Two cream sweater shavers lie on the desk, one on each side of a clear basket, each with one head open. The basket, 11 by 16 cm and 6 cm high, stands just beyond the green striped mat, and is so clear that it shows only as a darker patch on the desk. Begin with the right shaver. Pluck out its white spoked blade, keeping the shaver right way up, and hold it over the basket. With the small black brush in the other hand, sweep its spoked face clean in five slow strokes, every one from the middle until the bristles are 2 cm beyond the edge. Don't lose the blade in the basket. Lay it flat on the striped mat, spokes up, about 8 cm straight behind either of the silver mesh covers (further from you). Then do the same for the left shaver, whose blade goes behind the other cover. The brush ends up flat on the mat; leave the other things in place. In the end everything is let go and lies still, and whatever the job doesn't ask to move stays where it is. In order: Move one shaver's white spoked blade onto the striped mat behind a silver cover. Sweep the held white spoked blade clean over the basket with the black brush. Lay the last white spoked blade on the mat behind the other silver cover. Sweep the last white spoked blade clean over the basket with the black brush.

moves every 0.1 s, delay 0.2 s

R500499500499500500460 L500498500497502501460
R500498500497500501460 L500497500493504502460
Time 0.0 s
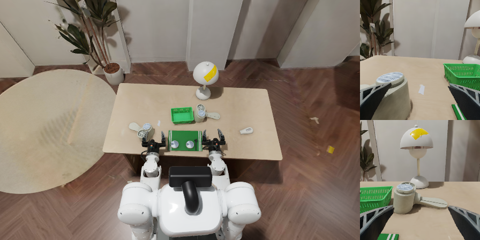C559 R557784407497508600600502503085e562766264 L465788404502512599600496499084e465766262

R500494501493501502460 L500489500486508505460
R499492503490501502462 L500485500480511507461
R497489510488501503474 L504480500479512507473
R496490516485501504489 L510485498478513507488
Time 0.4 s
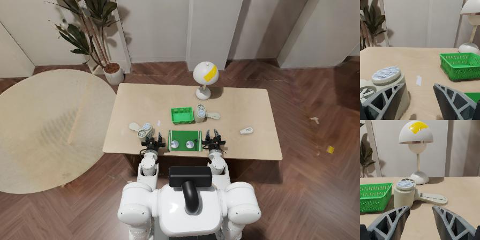C559 R557784407497517599600503502032e561767266 L467788403509530595600500490033e460766263

R494490525485502504500 L522492496478514508500
R494492531485502504500 L531499494482515507500
R495494521492501503500 L522498497488509505500
R495494522492501503500 L521502495485508505500e396447565
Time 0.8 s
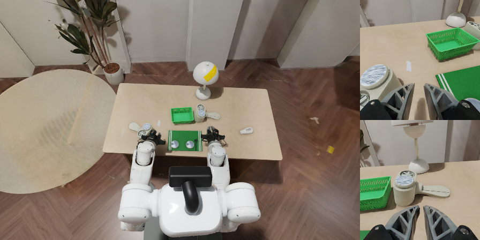C559 R555783414498540592600508499013e558768276 L472786401521561576596503471014e448767276

R493503527485501503500 L530508489476511508500e383422594
R491496537484501504500 L539518480473509512500e403425600
R491496537484502504500 L541534468470506514500e438439592
R491497536483502505500 L546545459475497514500e473462570
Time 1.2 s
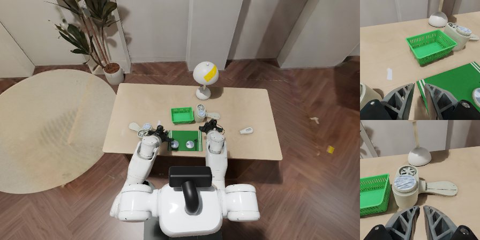C559 R552784423497556583599511496013e555767293 L485780403531564571592499460014e436763288

R490498535482501504500e568469571 L553549455482491513500e503484550
R495504535477501502500e561456577 L564548453490487510500e530504532
R496507539473501502500e542440585 L573541455498485505500e551519515
R501505538474502501500e524434580 L576529461503488501500e561525500
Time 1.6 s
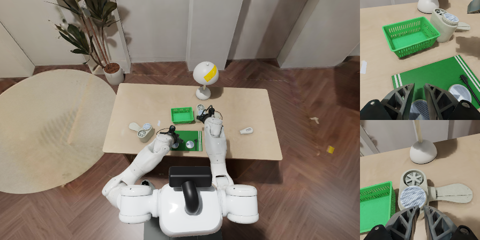C559 R547783435493569572598518492013e560760314 L502787397525574562594498465014e431756305

R506499536479503500500e507432568 L567520471505491498500
R507493525490502499500 L543514483504493498500
R500498511495500500500 L529512487501496499500
R498501504 L512506495e517505492
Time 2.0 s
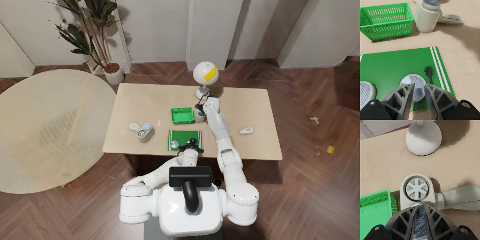C559 R546785447492586550597518485013e568741338 L528797385513571569598500482014e450763307

R499499502 L505503497e509503493
L499503499
hold
hold
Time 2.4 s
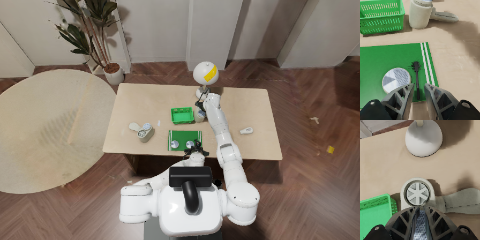C559 R545785449492588547597518484013e567736342 L533799383511571570599499485014e457765304

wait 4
R499503501 L500502501
R498505503499500500500 L500505503
R498510504497499500500 L500510506500499500500
R498511506497498500500e501480511 L500512507e506502497
R499510505497498500500e501480511 L500511506500499501500e506502496
